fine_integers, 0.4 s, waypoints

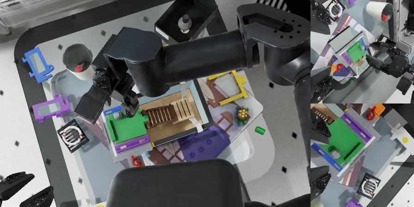R 357 44 177, -20 13 -97, 73 68 -6, 42. L 228 259 265, 34 -78 -53, -63 -60 49, 61. Camera 130 16 1174, 20 -7 -98, -33 -94 0
35655,4355,17741,-11649,-26603,-514,4175,22777,25932,26514,21515,-6062,7869,6148

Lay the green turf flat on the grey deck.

34858,5434,18015,-12568,-28412,996,4214,22777,25916,26517,21515,-6057,7868,6208
